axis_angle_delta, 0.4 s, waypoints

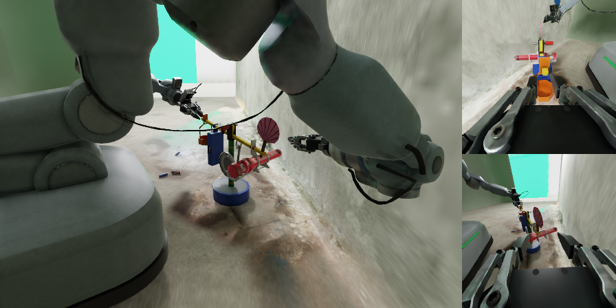R 391 -304 357, 26 95 -18, 97 -26 0, 59. L 348 237 315, 17 -92 -34, -98 -19 0, 25. Camera -104 -749 558, 49 79 -36, 85 -52 0

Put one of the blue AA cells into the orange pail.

right position: 0.0 0.0 0.0; gripper: 6.0
left position: -0.4 2.0 0.6; rotation: 0.47 0.53 0.70 0.2; gripper: 2.6
